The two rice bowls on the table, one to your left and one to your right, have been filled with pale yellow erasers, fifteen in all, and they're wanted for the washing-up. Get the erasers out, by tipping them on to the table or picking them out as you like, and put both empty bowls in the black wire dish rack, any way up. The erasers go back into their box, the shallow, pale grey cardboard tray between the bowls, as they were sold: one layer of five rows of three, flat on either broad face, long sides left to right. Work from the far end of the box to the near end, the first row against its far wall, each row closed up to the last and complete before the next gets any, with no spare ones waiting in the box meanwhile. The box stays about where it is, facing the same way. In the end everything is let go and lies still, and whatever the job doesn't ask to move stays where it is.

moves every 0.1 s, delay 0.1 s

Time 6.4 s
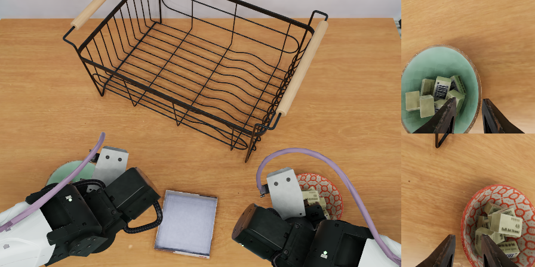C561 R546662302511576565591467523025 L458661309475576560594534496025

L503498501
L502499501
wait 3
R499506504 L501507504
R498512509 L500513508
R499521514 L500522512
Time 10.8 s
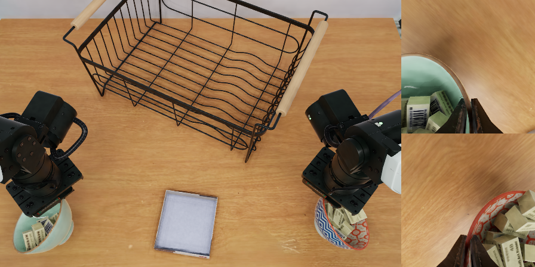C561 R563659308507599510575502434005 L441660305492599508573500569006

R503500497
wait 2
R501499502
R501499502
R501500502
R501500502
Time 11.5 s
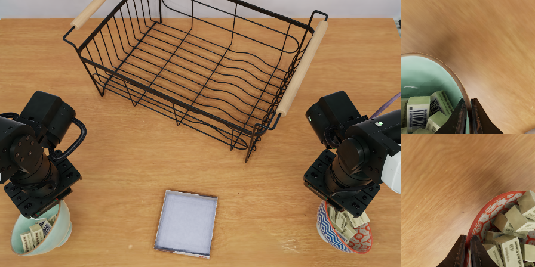C561 R563659306508599508575499434005 L441659304491599507572501569006

hold
hold
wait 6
R504499502500505508496 L494500502499495493496
R508499503499510515496 L489500503499490485496
R515499504499517526496 L481499504499483474496
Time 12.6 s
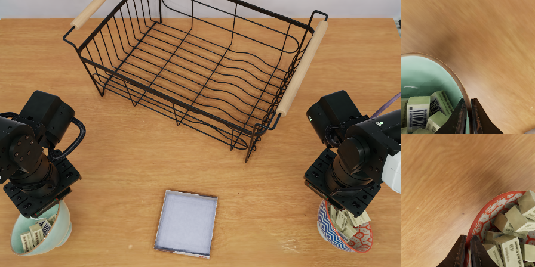C561 R564659307508599509575500434005 L441659305492599507572501569006

R517498502500519534496 L480499503500480465496
R515499500503518541496 L482500500503481459496
R512501497505517544496 L485503497506483455496
R507501498510514546496 L490505495511486453496
R505498502515512547496 L493502498517488452496
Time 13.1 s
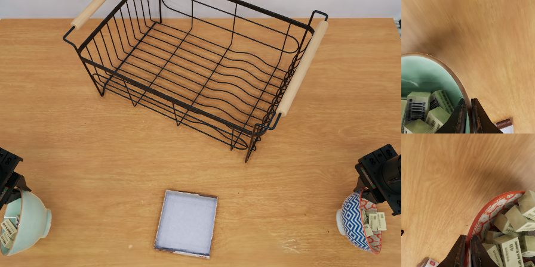C561 R579660308477596512542521412005 L424658307524596514537478590006

R499495513522510546496 L499499506524490453496
R495493524528509545496 L504494514530490454496
R486489536530507539496 L514488529533492459496
R481483545530506533496 L521482541534493464496
R479479552529505527496 L525480550532494468496
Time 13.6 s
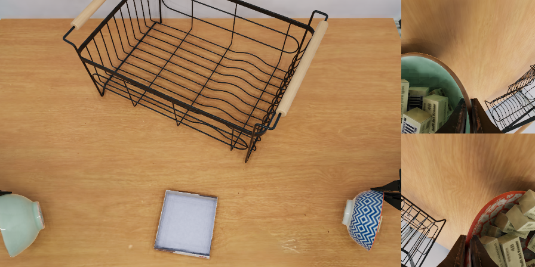C561 R586663312445576536509548413005 L416661308555573541503449586006

R479478553526505526496 L526480552529495470496
R478481552523504527496 L525482551524496470496
R479482550521502528496 L524484550520498469496
R481482549520500531496 L521486548518501470496
R484483548521498532496 L519487546516503471496
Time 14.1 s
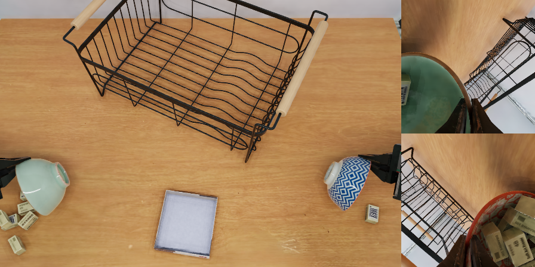C561 R583662330437555555492566425005 L422660326567545560483431570006

R487482543519493537496 L518486543514506471496
R490480537518489541496 L517484541512509471496
R490477529515488533496 L517482533510509477496
R488473524514489522496 L518479525509509482496
R486466513513487504496 L518472514509512498496
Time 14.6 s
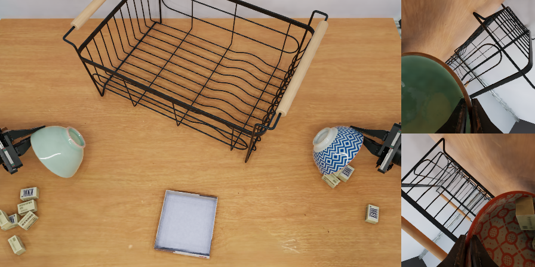C561 R582663346424521562465566434005 L425661344574520564464432564005

R483461503513484492496 L516465504510515512496
R482458496513480479496 L514456498512520530496
R481457490512479471496 L515454492512523543496
R478464485509479466496 L519463485508525552496
R476470482506479463496 L521467481505526560496
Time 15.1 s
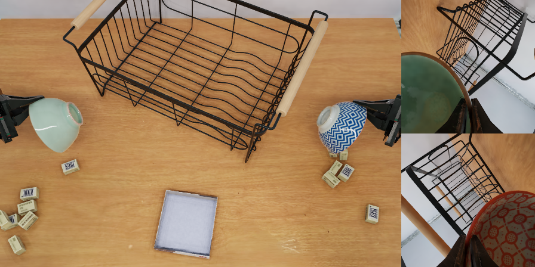C561 R582652354422530555489580441005 L427648353576531558489419558005

R477472480506479462496 L520464479505528565496
R480472481506480461496 L516461477506528566496
R484471485507481461496 L509466477505525563496
R487469489508482461496 L502475481503521562496
R488469491508482460496 L499475489504520562496
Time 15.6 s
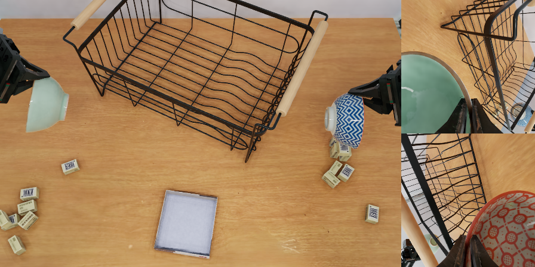C561 R576642353435564542543576451005 L435631353547577544565436542005

R490469492508483460496 L498470495507520562496
R492468493509483459496 L501467505509521562496
R494467494509483459496 L504469513510521562496
R496466496510484458496 L519475527510522556496
R497465497510484458496 L530479538510523550496
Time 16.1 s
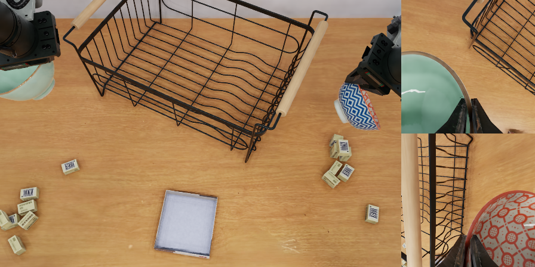C561 R573633353462585538580550468005 L441617352503589546598489515005

R499465498510484457496 L543486548513521534496
R501464499511485457496 L551492553515519521496
R502463501511485456496 L557496555516517510496
R503464502511485456496 L564493560518518503496
R505467503510488461496 L568494564520518499496
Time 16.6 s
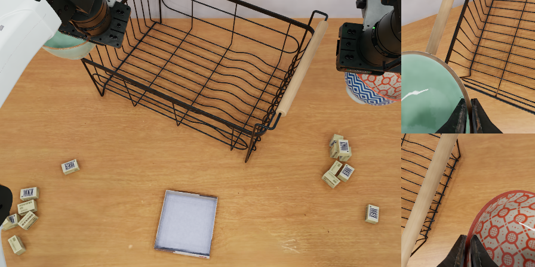C561 R568621353502590544600501494005 L463615368486580559595528484005

R507471504509490467496 L570499562520518497496
R509480503507495478496 L561518550515516498496
R509484503506497486496 L551534541509513499496
R506487503505499493496 L533547528505509499496
R503489503504499496496 L521557521503506499496
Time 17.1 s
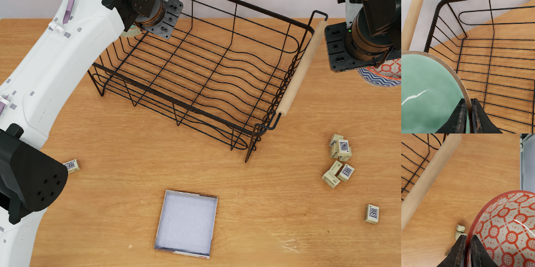C561 R568615354523583550596471504005 L482622384496572569591532472005

R501490503504499498496 L514564515499504500496
R500490503504499498496 L511555512499504499496
R499490503504499499496 L512532515500503498496
R498491502504499500496 L512533514497503500496
R498492502504499500496 L510536511496503500496
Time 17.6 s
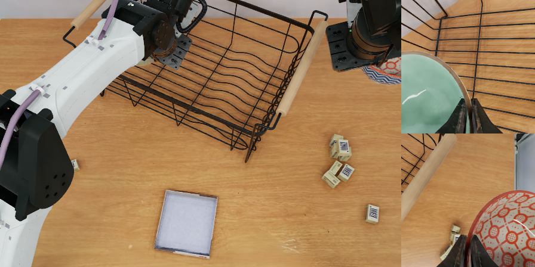C561 R570614354526582551594468504005 L485648386494579562588533466005

R499494502503500501496 L508533508498502500496
R499495502503500501496 L505523504
R500497501 L506517504502502498496
L506514506503502497496
L506510507504502497496
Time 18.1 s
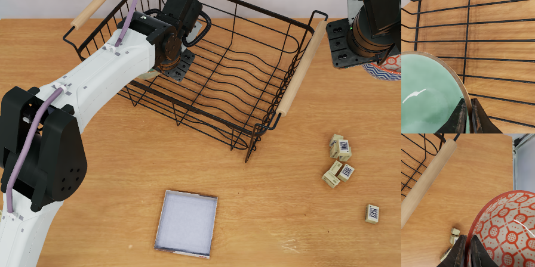C561 R569612354525580554595468504005 L486660386492582556587533463005

L507506508505502496496
R500503500 L507502507505502497496
R500503499 L507499507505502497496
R500503499 L507495507505502497496
R500503499 L506496507504502497496
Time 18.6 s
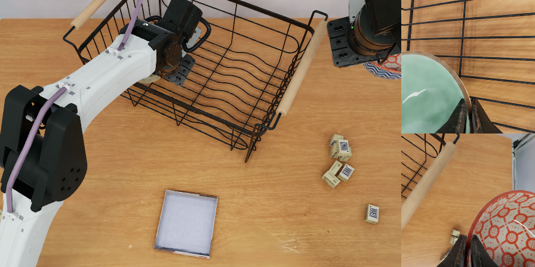C561 R569612355525580555595468503005 L486663386492582556587533463005

R500503499 L505496506504502497496
R500503499 L505496506504502497496
R500503499 L505496504503501498496
R500503499 L504493503502501498496
R500503499 L502494501
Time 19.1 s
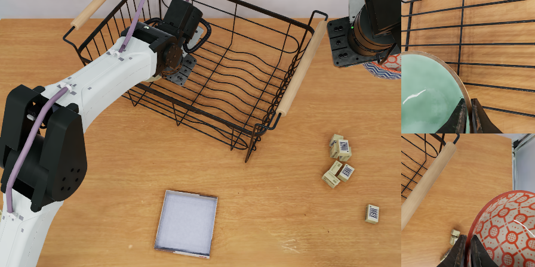C561 R569612355525580555595468503005 L487664387495581559587533463005

R500503499 L500494501
R500502500 L500494501
L500494501
L501494501
L501494501
L501494501
L500494501
L500494501
L500495501
L500495500
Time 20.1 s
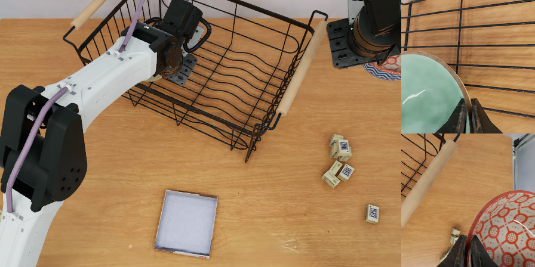C561 R569612354525580554595468504005 L487664387496581559587532462005

L500497500
hold
hold
hold
hold
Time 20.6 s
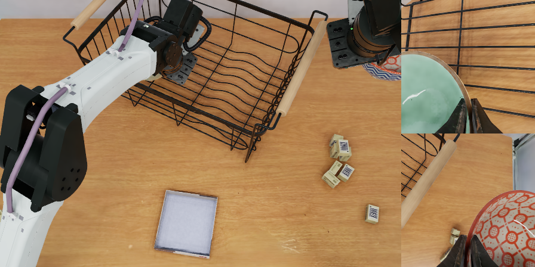C561 R569612354525580554595468504005 L488663388496581559587532462005

L499498500501500500520
L500498500501500500520
L500499500501500500517
L499506500
L498515499
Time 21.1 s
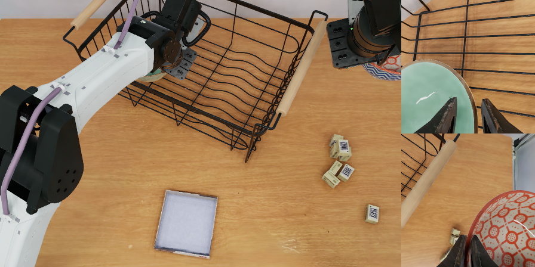C561 R569612354525580554595468504005 L488658388497579561587532463024

L497518497496499502500
R489500505500497500496 L498508494496499502500
R479500509500495500496 L498497491496499502500
R455500520501488500496 L494474483497500502500
R433502529502483500496 L488451478
R420505535503479500496 L477433466498498500522
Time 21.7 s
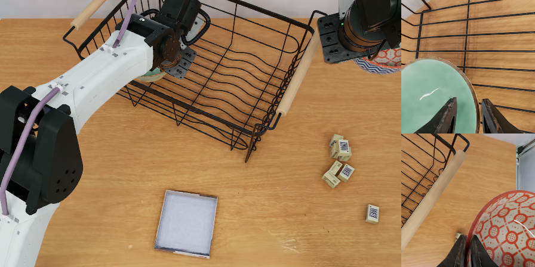C561 R562611357522579557594468508005 L487657387496580560587532463024

R416506537504477500496 L468418458499496498522
R417503539506477501496 L455431444497493495514
R417498541509477502496 L446458432493490494500
R416496541512477504496 L436493424488486493500
R414496540514476505496 L437511426486484491500
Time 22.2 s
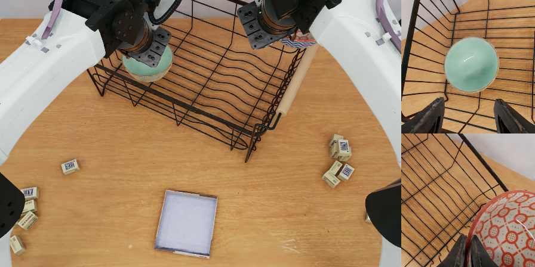C561 R531614370504577564589468532005 L475629369496578562590530468045

R416503538516477506496 L441517428486484489500
R417508538518477506496 L445514429487484487500
R432526531511481503496 L446513428488485487524
R445541527505485500496 L446513427489485487524
R465558518497490497496 L447520426488487488515
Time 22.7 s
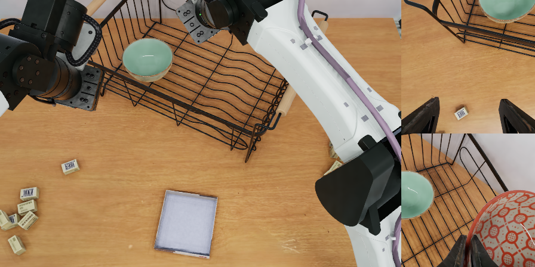C561 R504619381483568572581467549005 L450629342494584553597517484061

R479564512493494495496 L448526426488488488500
R487561506493496496496 L453531430487491489500
R491560503493497496496 L458533433487493490500
R492557503494497497496 L473529449488497492500
R492553504495497497496 L485526461489501493500
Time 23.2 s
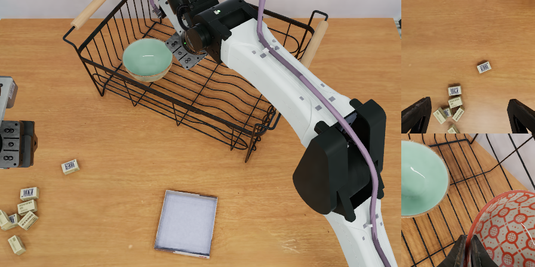C561 R499643384485576563575468557005 L427632316493587548600506503069

R493544504496498498496 L498521477490504494500
R494536504497498498496 L504518486491504495500
R495528503 L507515491492504496500
R495526503 L507514493493503496500
R496523502 L507514493493502496500
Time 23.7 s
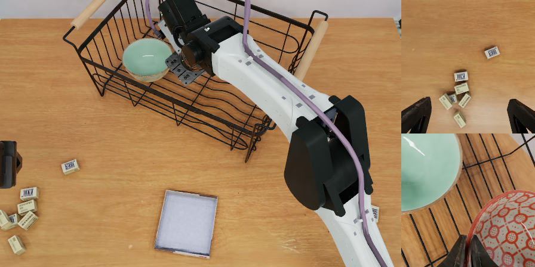C561 R498657384488580558574468559005 L423635310495589546600504503069

R495520502 L507514493493502496500
R495515503 L505513493493502496500
R495510503 L504509495495501497500
R495507503 L502505498497500499500
R496508502 L500503499
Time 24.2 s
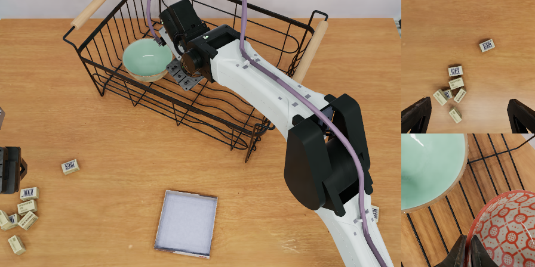C561 R498660384488580558574468560005 L425637308499591542600501501069

R496508501
R497509501
R497508501
R498507500
R498505500
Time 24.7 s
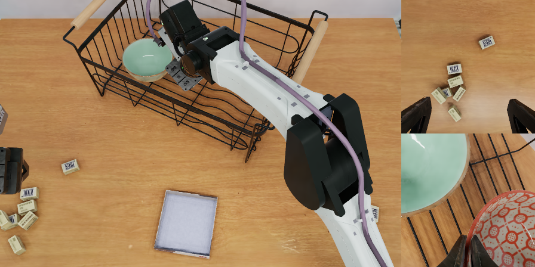C561 R497661384487580558573468560005 L425638308499592540600501501069

R499502500
hold
hold
R500498500
hold
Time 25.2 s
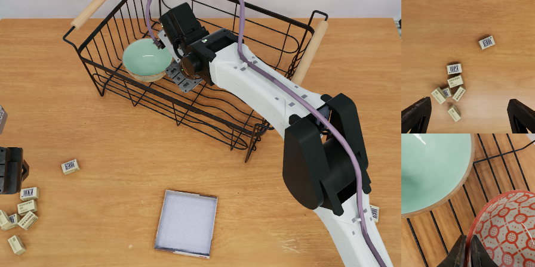C561 R497663384487580558573468561005 L425638308499592540600500501069

R500498500
R500498500
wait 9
R500498500499500500520 L504508508498511502471
R500498500499500500520 L507517515495521505471
R500488497499500500517 L513534528490539509482
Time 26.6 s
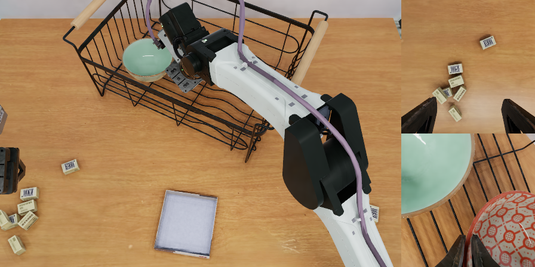C561 R497663384487580558573468561007 L425638308499592540600501501059

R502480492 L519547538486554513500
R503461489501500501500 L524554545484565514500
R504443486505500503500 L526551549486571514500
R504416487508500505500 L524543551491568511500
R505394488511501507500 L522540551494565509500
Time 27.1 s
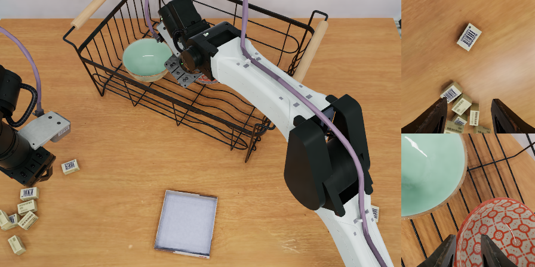C561 R497655384485579560573468560024 L430661320502599511580505440041

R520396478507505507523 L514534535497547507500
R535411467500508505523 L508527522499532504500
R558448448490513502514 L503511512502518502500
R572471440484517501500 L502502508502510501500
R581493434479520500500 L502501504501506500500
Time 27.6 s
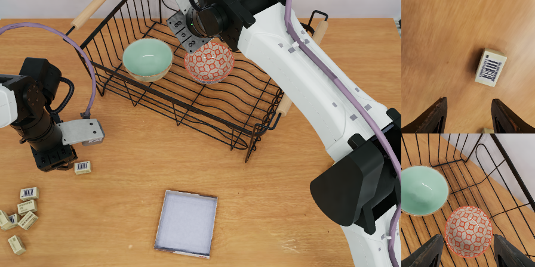C561 R503622376480572567579471555046 L434672330501600506545505411041

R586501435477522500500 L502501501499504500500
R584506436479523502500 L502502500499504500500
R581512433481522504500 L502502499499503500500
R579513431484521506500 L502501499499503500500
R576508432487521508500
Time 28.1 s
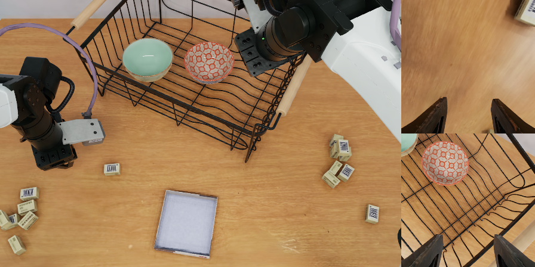C561 R533619355494583555590481539046 L434673331500600507542506409041

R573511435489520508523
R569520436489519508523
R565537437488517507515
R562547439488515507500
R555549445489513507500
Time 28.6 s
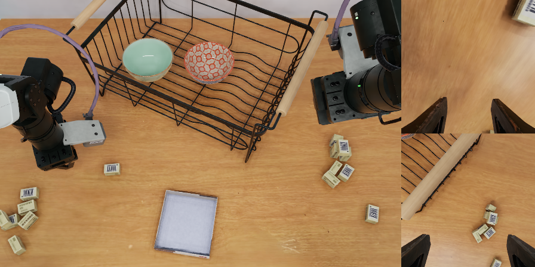C561 R563623332500587549598491516069 L434673331500600507540506409041

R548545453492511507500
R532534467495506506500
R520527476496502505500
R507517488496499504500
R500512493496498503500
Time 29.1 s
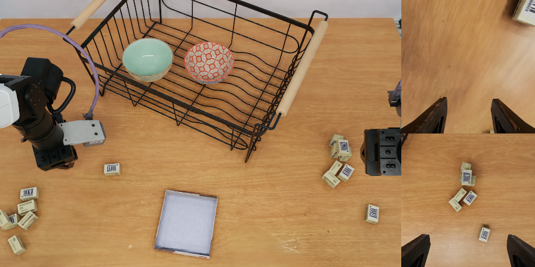C561 R581635317503590543600497500069 L434673331500600507540506409041

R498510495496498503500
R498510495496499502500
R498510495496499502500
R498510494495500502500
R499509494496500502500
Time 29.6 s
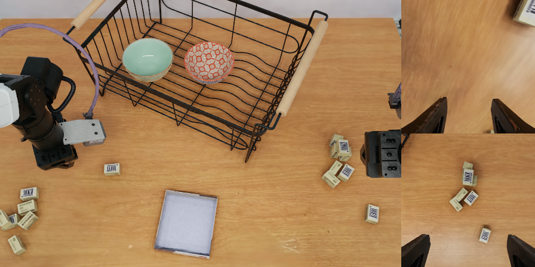C561 R581636317501590544600498503069 L434673331500600507540506409041

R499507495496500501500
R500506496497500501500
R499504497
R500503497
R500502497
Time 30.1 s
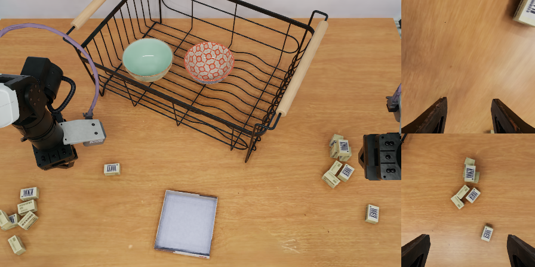C561 R581637316499591542600500503069 L434673331500600507540506409041

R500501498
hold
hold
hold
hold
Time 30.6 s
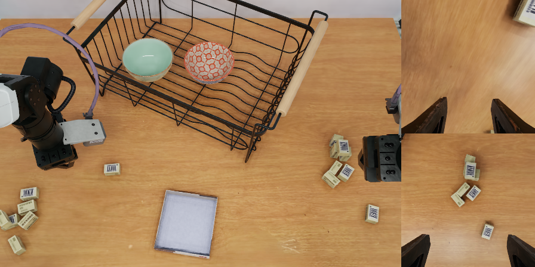C561 R581638316499591540600500503069 L434673331500600507540506409041

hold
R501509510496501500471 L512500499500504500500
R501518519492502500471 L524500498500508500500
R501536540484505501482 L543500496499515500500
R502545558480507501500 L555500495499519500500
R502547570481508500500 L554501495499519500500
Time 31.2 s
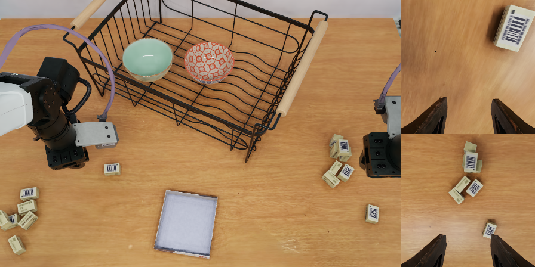C561 R581647320499597525600501502041 L443672331501600507530507405041

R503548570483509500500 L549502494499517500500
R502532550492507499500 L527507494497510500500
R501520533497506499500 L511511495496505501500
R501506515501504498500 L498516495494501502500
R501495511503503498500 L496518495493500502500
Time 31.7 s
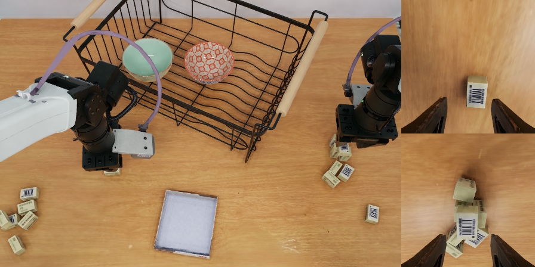C561 R581667338498600501600502494041 L459673329502600506512506401041

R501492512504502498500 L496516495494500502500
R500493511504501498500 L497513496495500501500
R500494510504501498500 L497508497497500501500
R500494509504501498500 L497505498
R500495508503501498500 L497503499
